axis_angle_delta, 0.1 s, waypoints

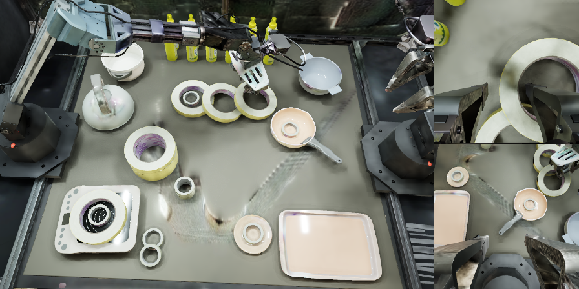R -3 -323 267, -2 51 -86, 100 4 0, 42. L 209 -72 32, 22 -18 -96, -86 -50 -10, 43. Camera -368 2 730, 48 0 -88, 4 -100 2

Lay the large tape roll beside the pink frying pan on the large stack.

right position: 0.1 0.0 0.0; rotation: 0.40 0.18 -0.90 0.7; gripper: 4.4
left rotation: -0.23 -0.21 -0.95 0.5; gripper: 4.4
